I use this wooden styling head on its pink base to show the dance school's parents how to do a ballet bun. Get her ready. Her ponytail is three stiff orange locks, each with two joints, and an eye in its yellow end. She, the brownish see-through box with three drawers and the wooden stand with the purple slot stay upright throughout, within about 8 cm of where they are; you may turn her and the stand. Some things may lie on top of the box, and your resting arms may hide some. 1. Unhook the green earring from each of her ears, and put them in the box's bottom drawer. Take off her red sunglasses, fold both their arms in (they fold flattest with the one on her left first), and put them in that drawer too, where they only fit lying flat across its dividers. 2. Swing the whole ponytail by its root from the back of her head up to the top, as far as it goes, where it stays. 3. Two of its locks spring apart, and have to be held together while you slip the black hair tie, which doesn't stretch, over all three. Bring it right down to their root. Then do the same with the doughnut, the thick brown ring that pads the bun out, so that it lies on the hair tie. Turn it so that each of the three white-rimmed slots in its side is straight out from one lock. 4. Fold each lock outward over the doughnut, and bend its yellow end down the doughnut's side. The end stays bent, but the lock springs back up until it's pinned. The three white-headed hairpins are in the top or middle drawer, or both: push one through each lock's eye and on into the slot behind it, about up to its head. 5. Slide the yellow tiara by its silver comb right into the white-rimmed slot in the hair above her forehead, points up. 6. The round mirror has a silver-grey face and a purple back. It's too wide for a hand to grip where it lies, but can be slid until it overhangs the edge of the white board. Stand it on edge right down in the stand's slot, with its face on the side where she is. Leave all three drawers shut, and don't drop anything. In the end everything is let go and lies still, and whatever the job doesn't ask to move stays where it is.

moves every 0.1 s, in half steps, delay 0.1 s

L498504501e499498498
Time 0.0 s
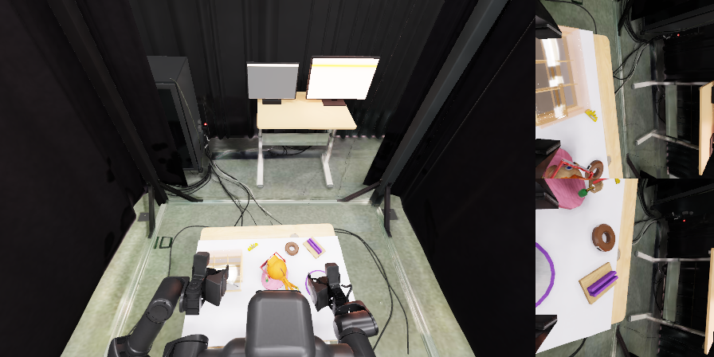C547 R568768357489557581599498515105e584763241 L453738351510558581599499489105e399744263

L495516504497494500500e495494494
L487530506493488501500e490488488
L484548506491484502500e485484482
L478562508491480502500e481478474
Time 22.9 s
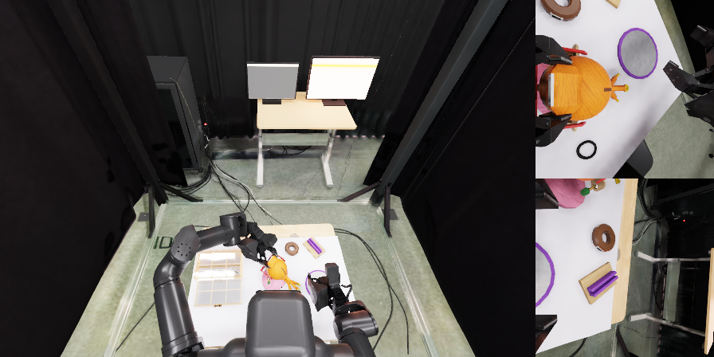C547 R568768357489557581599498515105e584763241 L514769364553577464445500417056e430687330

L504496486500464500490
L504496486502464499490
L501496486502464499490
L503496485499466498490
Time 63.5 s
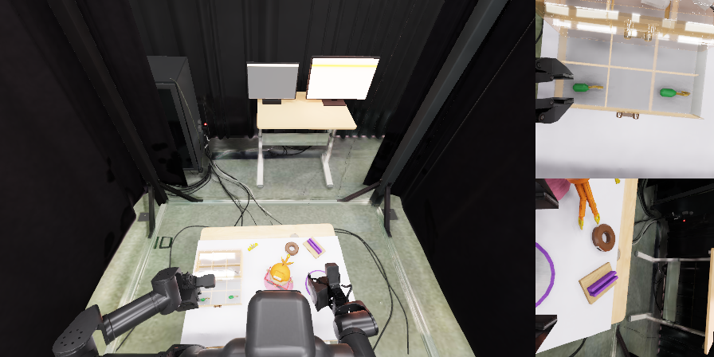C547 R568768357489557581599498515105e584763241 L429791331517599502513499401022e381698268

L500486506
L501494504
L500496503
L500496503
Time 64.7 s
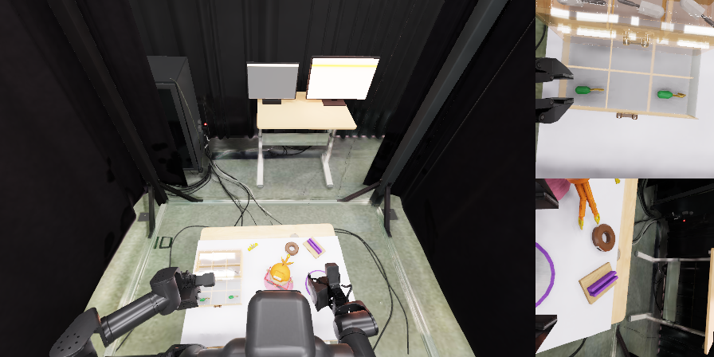C547 R568768357489557581599498515105e584763241 L429788332516599505512503401022e381699265

L534520497531516503500e500524463
L559514495538520499500e502532456
L586500496543522492500e504536455
L607478496547522487500e507538455
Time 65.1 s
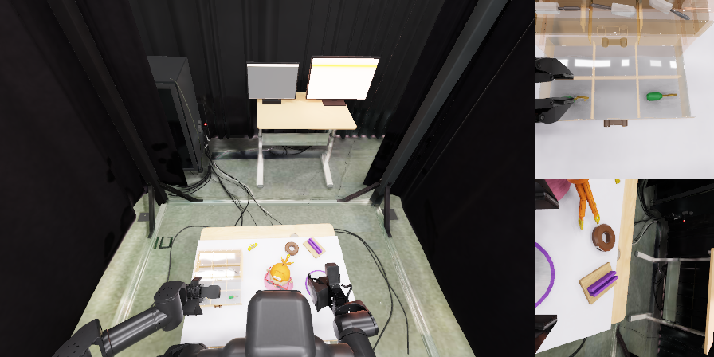C547 R568768357489557581599498515105e584763241 L436790335516594528501529404022e381704259

L618458497548520483500e511538457
L619440499546518480500e512538461
L607432496540514479500e511532467
L584436494531510481500e509524474
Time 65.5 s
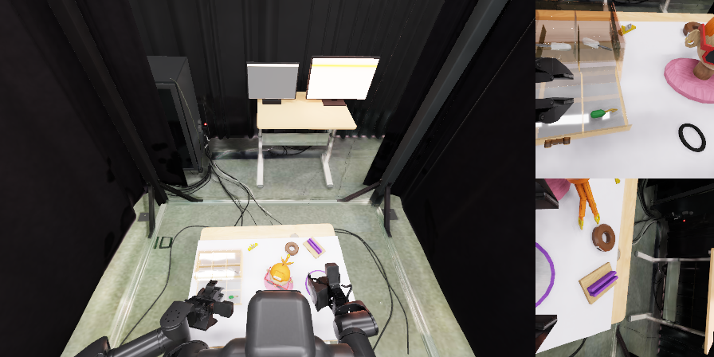C547 R568768357489557581599498515105e584763241 L458780336531576556494561421022e383711251

L553458492518506487500e506514482
L523484496508504494500e504504492
L506498498
hold
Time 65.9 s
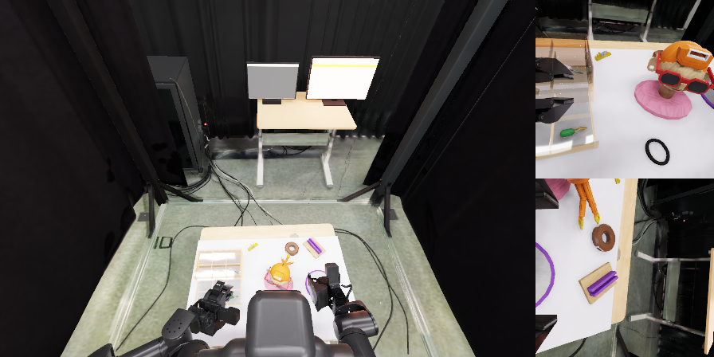C547 R568768357489557581599498515105e584763241 L467773336539566564496570429022e384714248

hold
hold
hold
L500502506503498500500e501504502
L492504522513496500500e506518492
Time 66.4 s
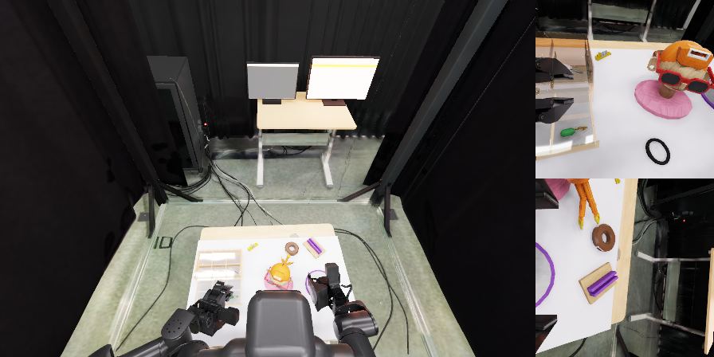C547 R568768357489557581599498515105e584763241 L467773336539566564496571429022e384715247

L485506541524494498500e515534477
L486514548533492499500e524550469
L497518547541494499500e534564472
L527524532543502498500e542574475
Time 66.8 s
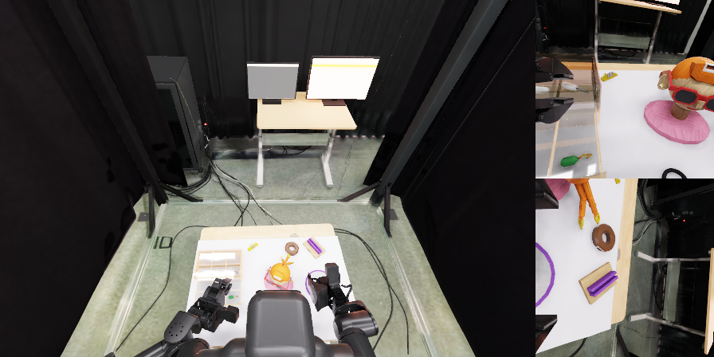C547 R568768357489557581599498515105e584763241 L465773345536550578499584446022e388723243

L560528515543510498500e550580482
L595528495544518497500e556582492
L624524477540526495500e558578501
L641520460535532494500e556570508
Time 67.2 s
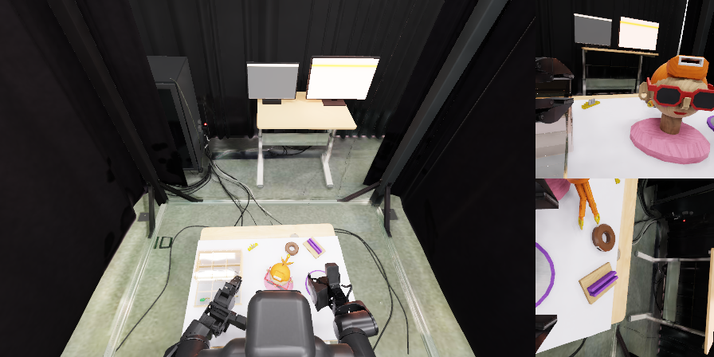C547 R568768357489557581599498515105e584763241 L479776347545521587498598478022e398738240

L636510454532532494500e550558513
L613508454525526495500e538542515
L569506468513516497500e523526512
L530504486504508499500e509508505
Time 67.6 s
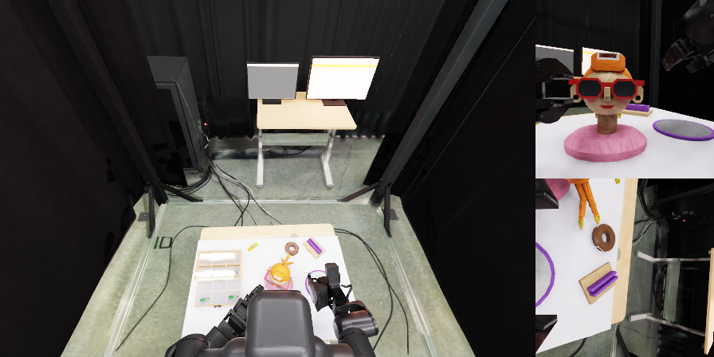C547 R568768357489557581599498515105e584763241 L503777339561501579500600499022e407749242

L506500498
hold
hold
hold
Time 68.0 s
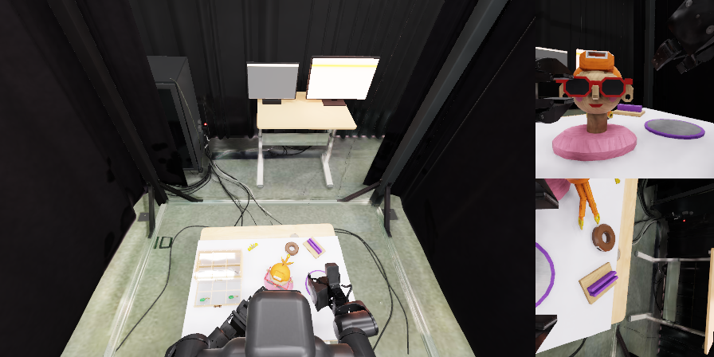C547 R568768357489557581599498515105e584763241 L506777338563500578500600500022e408750242

hold
L500500500500500500527
L500500500500500500527
L500500500500500500519
L500500500500500500505
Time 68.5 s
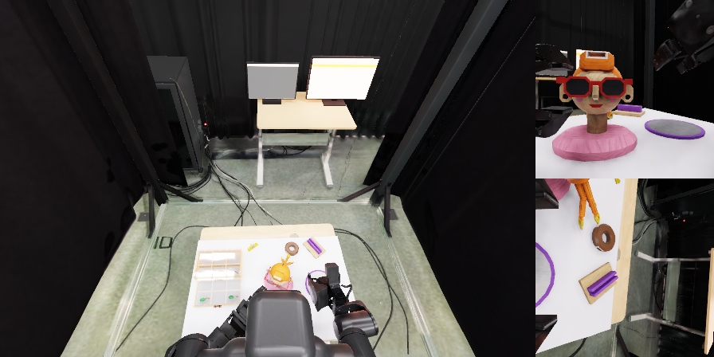C547 R568768357489557581599498515105e584763241 L506777338563500578500600500043e408750242

hold
hold
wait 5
R500500500500500500460 L505500506
R500500500500500500460 L510500512
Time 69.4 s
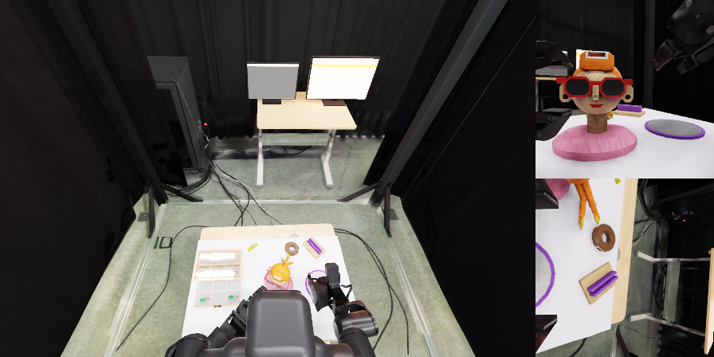C547 R568768357489557581599498515102e584763241 L506777338563500578500600500047e408750242

R500500500500500500460 L512500514
R500500500500500500460 L512500511
R500500500500500500460e524494501 L511502509
R500500500500500500460e530492501 L509502508
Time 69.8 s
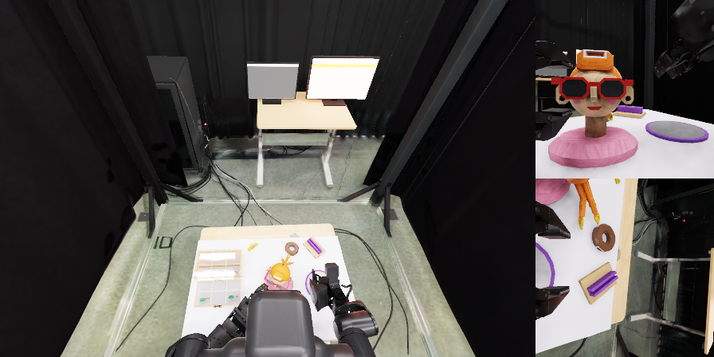C547 R567768357488557581599498515046e584763241 L508777341563500578500600500047e410752244

R508502501500500497462 L509502508
R503500500500500500475 L508502506
R500500500500500500491 L508502506
Re530492501 L507502505
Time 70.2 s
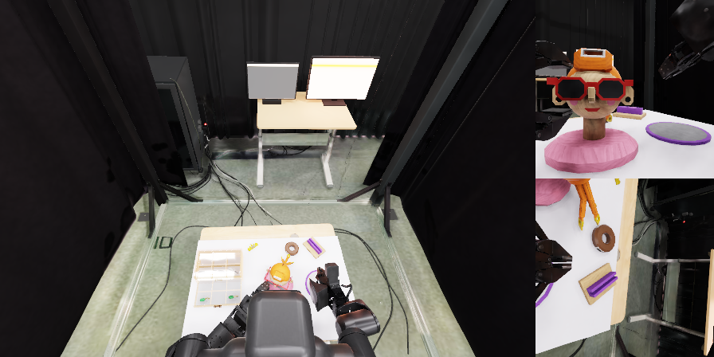C547 R567768357488557581599498516000e587763241 L509777343563500578500600501047e411753245

Re535490502 L507502505
R507502499 L505502503
L507502502
L507502502
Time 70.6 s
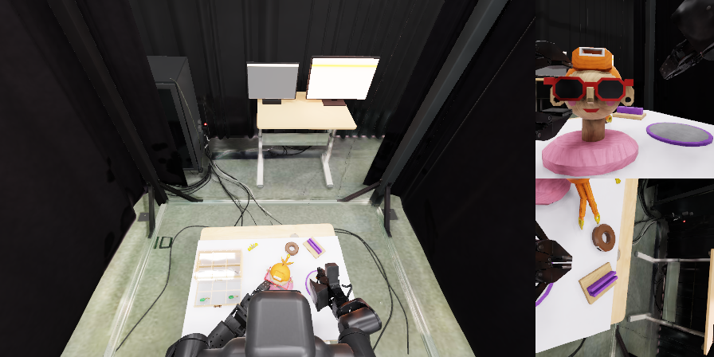C547 R568769357489557581599497516000e591761241 L510777344563500578500600501047e412754246

Re537488503 L507502502
Re544484502 L505502503
R506502500 L505502503
L505502503
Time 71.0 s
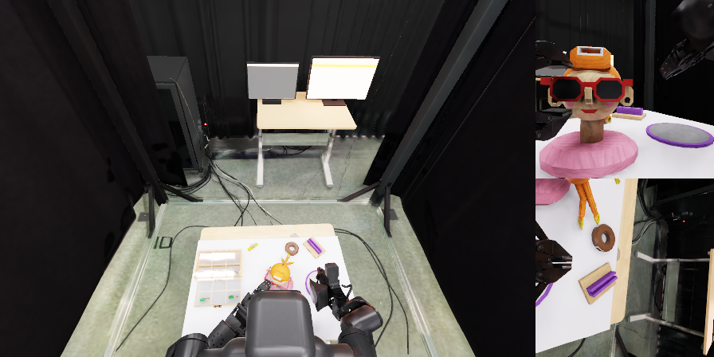C547 R568769357489557581599497516000e595760241 L510777345563500578500600501047e413755246

L507502502
Re539484503 L507502502
Re547480503 L507502502
R504504499 L505504503
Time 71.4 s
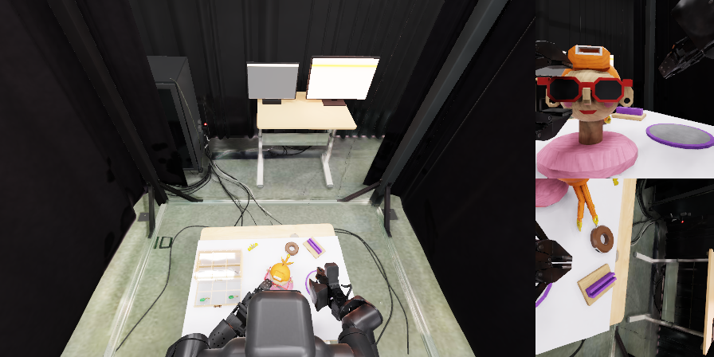C547 R567768357488556582599498516000e598759241 L511777346563500578500600500047e414755247

L504504502500500500473
L502502499500500500473
L503500497499500498480
L503502497497500500491
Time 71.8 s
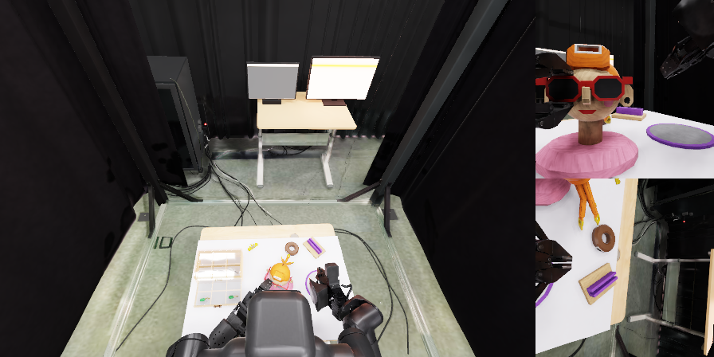C547 R568768357488557581599498516000e600758241 L512777346563499578500600501030e414756247

L503502497497500500491
L502502499500500500491
hold
hold
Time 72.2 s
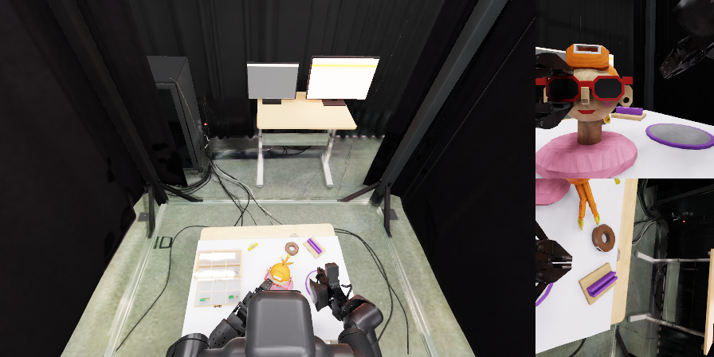C547 R568768357488557581599498516000e601758241 L512777346563500578500600500030e414756247

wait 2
L500492497
L498484494
L494484484
L491488476
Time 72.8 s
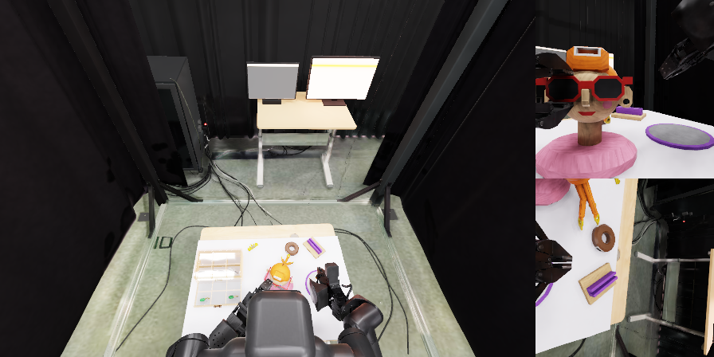C547 R568768357488557581599498516000e601758241 L511776345563500578500600500030e413755246

L490494479
L489496481
L486494478
L485494476
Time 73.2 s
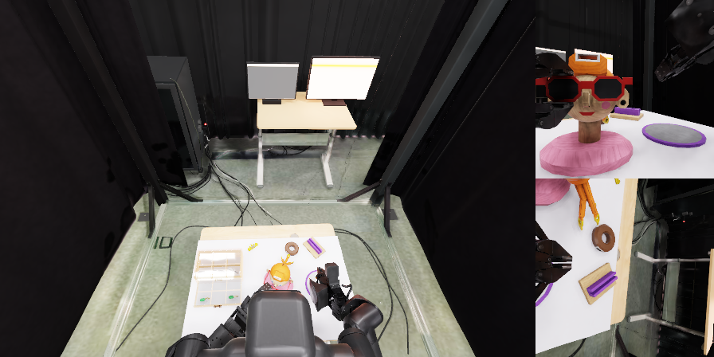C547 R568768357488557581599498516000e601758241 L510775340563500578500600500030e411753244

L489496483
L488496486
L487494485
L489494483
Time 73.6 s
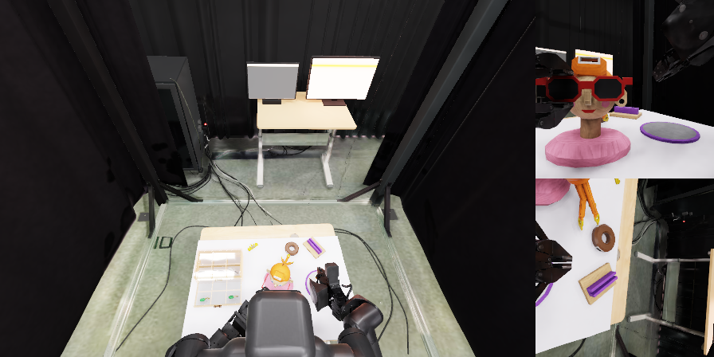C547 R568768357488557581599498516000e601758241 L508775336563500578500600500030e409750241

L490494485
L490496488
L491496489
L492496494
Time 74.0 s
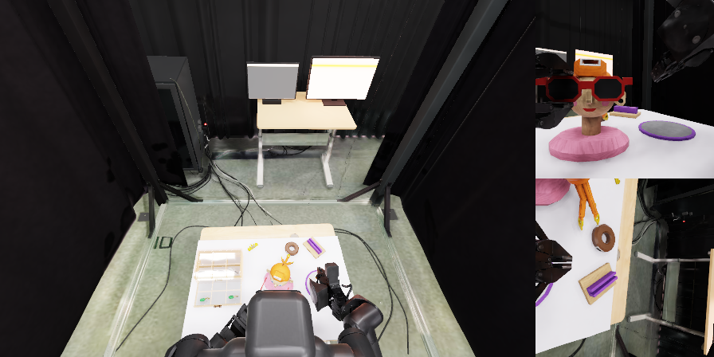C547 R568768357488557581599498516000e601758241 L507775333563500578500600500030e407748239

L492496494
L492496494
L492494494
L492494494
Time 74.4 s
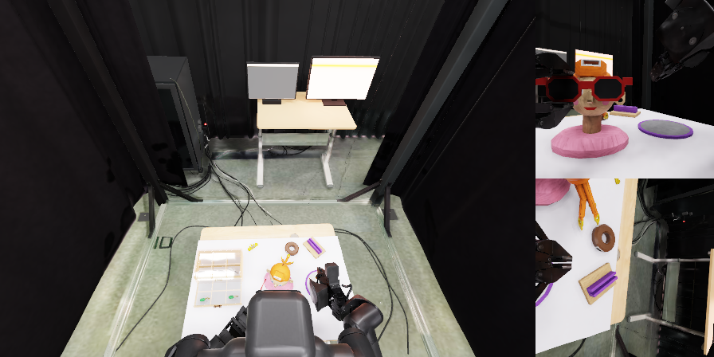C547 R568768357488557581599498516000e601758241 L506775331563500578500600499030e406747238

L493494495
L495496497
L495496497
L495496497
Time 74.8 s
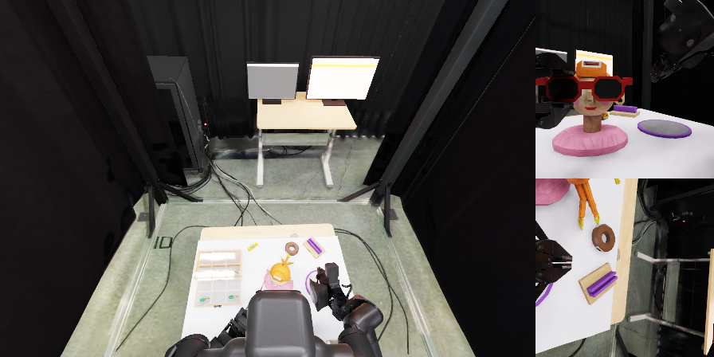C547 R568768357488557581599498516000e601758241 L505775329563500578500600500030e405746238

L495496497
L495496497
L495496497
L495494497
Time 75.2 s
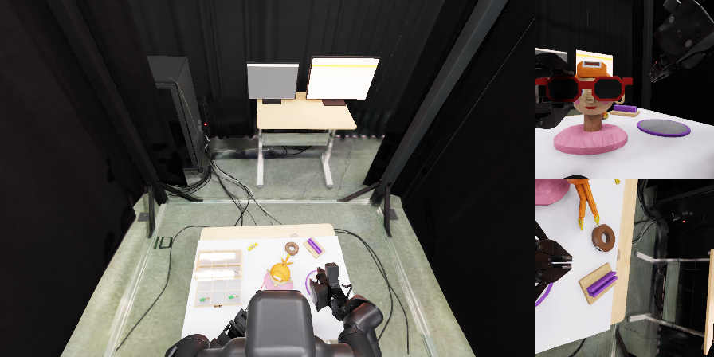C547 R568768357488557581599498516000e601758241 L505775328563500578500600500030e404745237

L495494497
L495496497
L495496497
L495496497
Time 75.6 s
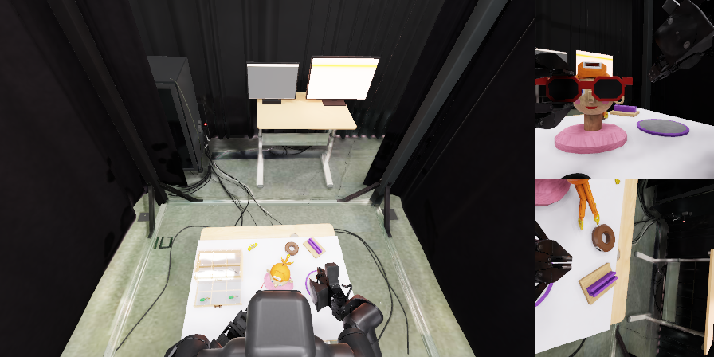C547 R568768357488557581599498516000e601758241 L504775327563500578500600500030e404744237

L496496498
L496496501
L496496501
L497496503
L497496503
L497496503
L497496503
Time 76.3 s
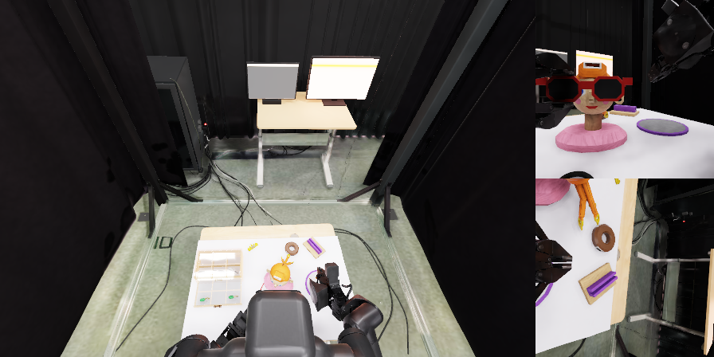C547 R568768357488557581599498516000e601758241 L504774326563500578500600500030e403743236

hold
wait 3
L504500499500504500490e495500507
L513498497502512499490e488498523
L523498493503522497490e479494544
